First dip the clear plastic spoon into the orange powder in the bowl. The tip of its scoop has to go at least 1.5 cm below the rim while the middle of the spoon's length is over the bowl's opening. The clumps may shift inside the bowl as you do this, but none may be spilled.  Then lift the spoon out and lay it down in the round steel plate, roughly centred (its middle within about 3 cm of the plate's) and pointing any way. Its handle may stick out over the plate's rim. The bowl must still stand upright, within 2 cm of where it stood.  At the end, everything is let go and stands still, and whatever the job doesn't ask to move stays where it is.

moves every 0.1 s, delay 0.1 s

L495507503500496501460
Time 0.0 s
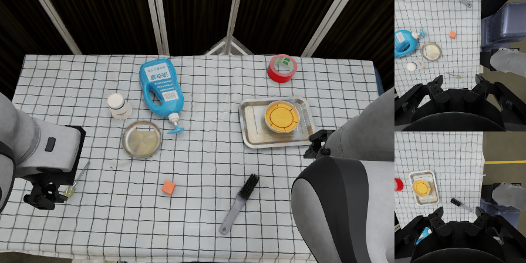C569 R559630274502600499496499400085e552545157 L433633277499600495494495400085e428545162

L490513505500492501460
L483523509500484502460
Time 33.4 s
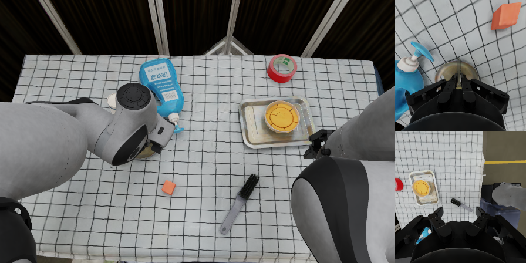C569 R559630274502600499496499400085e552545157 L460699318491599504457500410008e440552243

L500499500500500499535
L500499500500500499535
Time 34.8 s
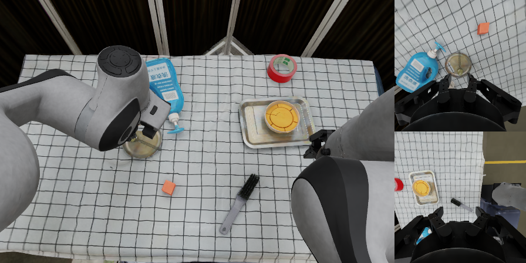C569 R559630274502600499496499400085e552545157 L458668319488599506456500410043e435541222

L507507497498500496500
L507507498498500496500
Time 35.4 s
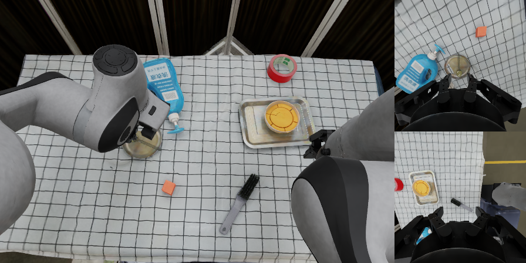C569 R559630274502600499496499400085e552545157 L459668317490599504456499410043e435541221

L503503504
L502503504
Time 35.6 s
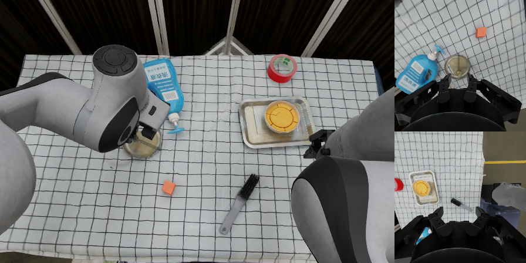C569 R559630274502600499496499400085e552545157 L459668317491600504456500410043e435541221

L501502504
L501500504
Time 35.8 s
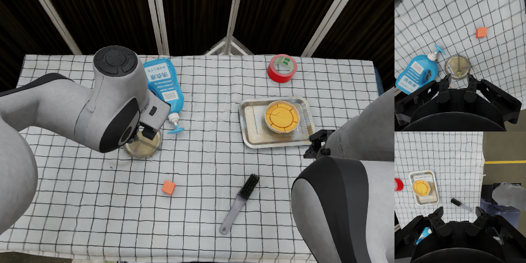C569 R559630274502600499496499400085e552545157 L460669318491600504456500410043e435541221

L500499503
L500498503
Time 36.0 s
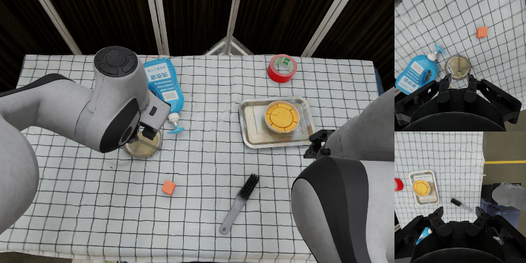C569 R559630274502600499496499400085e552545157 L460669318491600504456500410043e435541222

L500498502
hold
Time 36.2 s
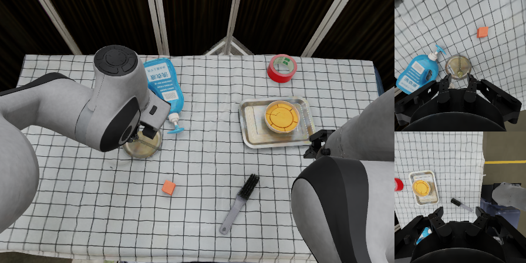C569 R559630274502600499496499400085e552545157 L460669318491600504456500410043e435541222

hold
hold
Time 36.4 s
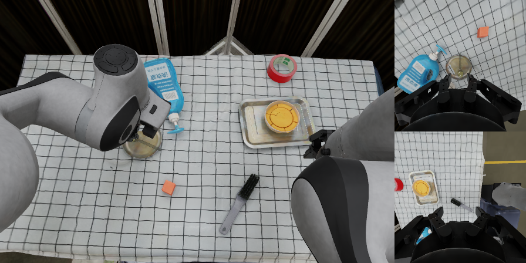C569 R559630274502600499496499400085e552545157 L460669319491600505456500410043e435541222

hold
hold
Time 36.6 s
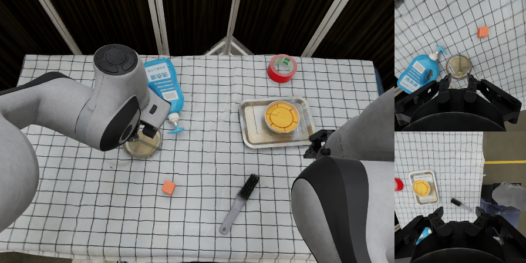C569 R559630274502600499496499400085e552545157 L460669319491600505456500410043e435541222

hold
hold
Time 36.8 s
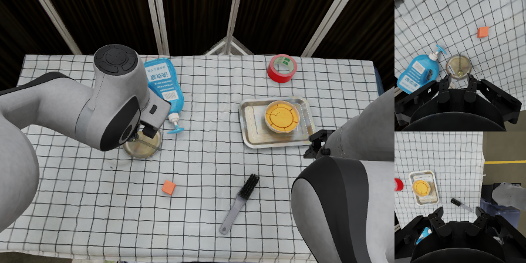C569 R559630274502600499496499400085e552545157 L460669319491600504456500410043e435541222

hold
hold
